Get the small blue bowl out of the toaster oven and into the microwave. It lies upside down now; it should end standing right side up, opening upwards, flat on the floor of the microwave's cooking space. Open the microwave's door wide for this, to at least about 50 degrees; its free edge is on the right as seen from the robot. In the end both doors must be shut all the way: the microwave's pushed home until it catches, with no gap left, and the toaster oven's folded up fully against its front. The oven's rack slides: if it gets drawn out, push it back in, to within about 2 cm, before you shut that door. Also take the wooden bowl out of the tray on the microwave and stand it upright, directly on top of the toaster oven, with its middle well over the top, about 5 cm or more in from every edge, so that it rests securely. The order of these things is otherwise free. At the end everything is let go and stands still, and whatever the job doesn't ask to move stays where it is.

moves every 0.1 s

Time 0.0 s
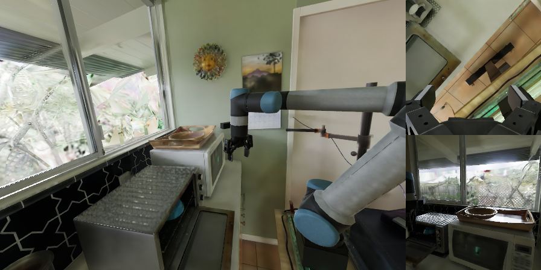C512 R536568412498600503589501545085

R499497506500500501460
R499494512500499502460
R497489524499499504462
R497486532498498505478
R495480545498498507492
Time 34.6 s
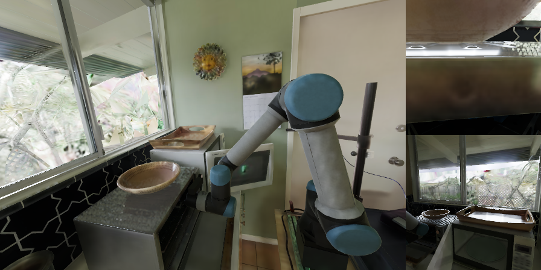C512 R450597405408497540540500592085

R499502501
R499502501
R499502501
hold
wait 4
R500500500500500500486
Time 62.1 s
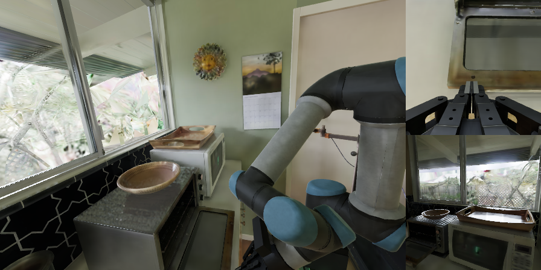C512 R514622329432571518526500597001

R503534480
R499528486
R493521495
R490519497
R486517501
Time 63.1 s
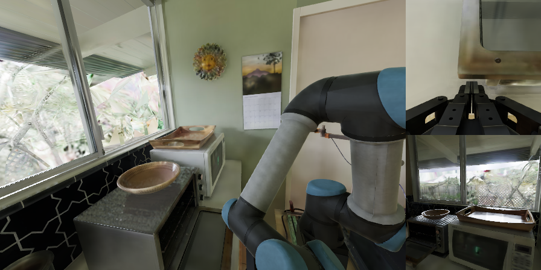C512 R507639326432571518525500597001

R498500501
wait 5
R500495501
R500491501
R500486501
R500486500
R499480500
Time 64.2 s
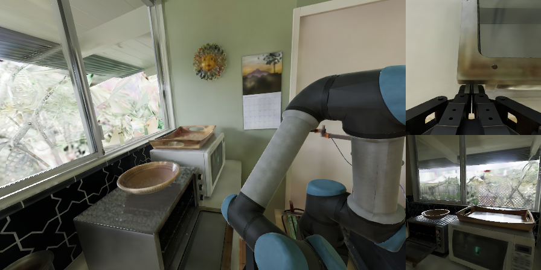C512 R507635326432571518526500597001

R498476500
R496469500
R494466501
R491464501
R489464502
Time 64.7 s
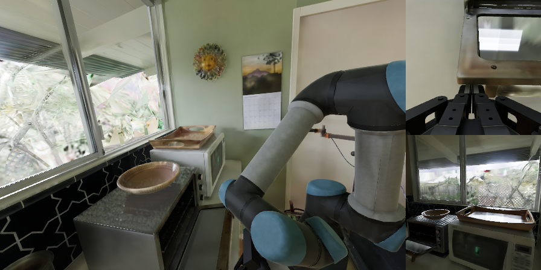C512 R505622327432571518526500597001

R487465502
R486466503
R484467504
R482468504
R480469504
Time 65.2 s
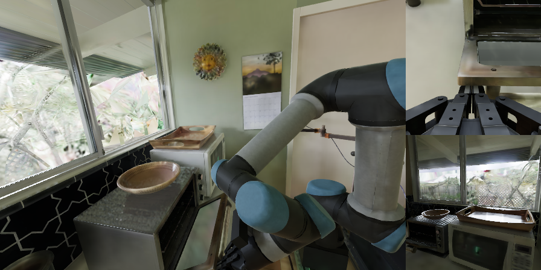C512 R499609328432571518526500597001

R479470504
R477472505
R476473506
R476477506
R477480506
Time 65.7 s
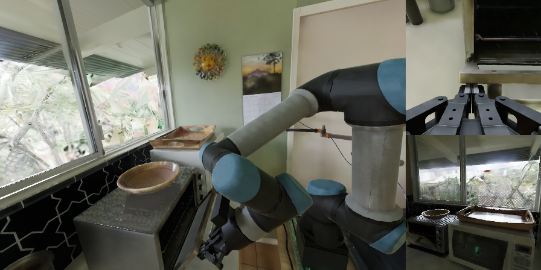C512 R489598331432571518526500597001

R478485505
R479487505
R479490505
R479491506
R479492506
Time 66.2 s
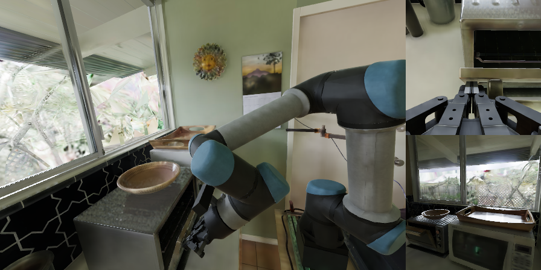C512 R479592333432571518526500597001

R479493505
R481494504
R484496504
R492498503
R497500501
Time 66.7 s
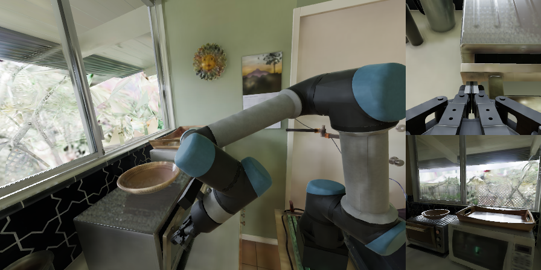C512 R472590335431570518526501597001

hold
hold
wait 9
R505497499
R509493498
R517485496
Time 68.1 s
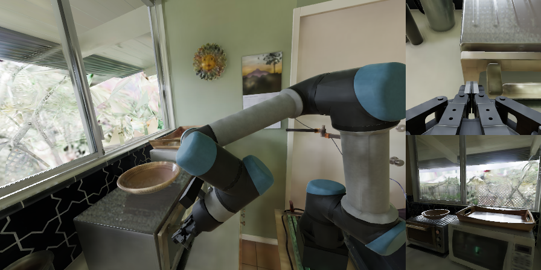C512 R474588335432571518526500597001

R521479495
R526474494500500500540
R527474494500500500540
R529474494500499500540
R530475495500499500540
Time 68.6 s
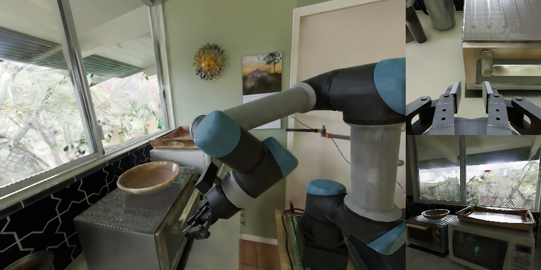C512 R485578333432571518526500597033

R529476497500499501540
R528478497500500501540
R521482498500500500534
R517487498500500500522
R508493499500500500510
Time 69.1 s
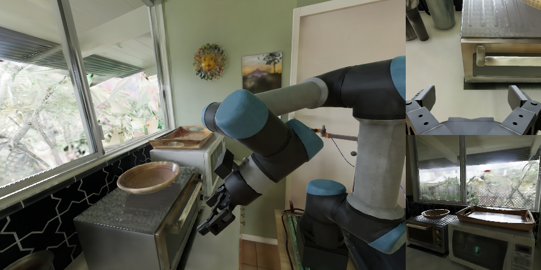C512 R494571332432571518526500597085

R505496498
R501497498
R502498498
R501498499
R501499499
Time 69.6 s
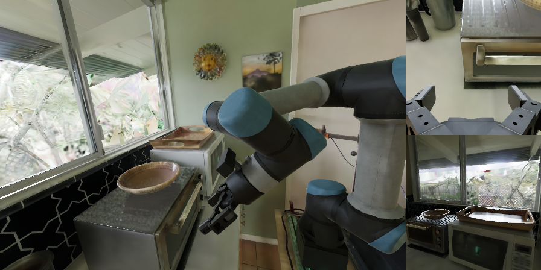C512 R494570332432571518526500597085

hold
hold
hold
hold
hold
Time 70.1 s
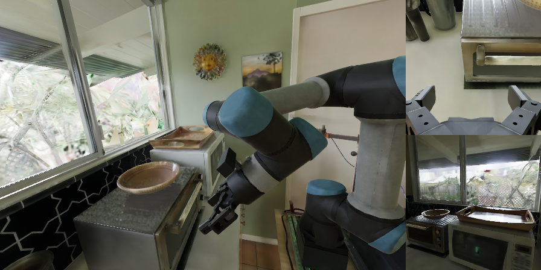C512 R495570332432571518526500597085

hold
hold
hold
hold
hold
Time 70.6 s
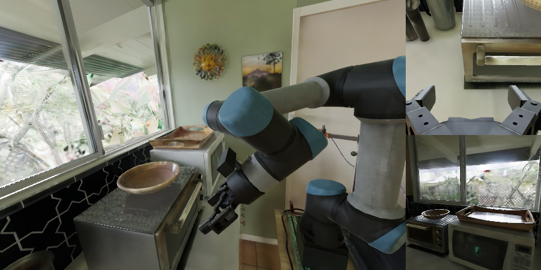C512 R495570332432571518526500597085

done
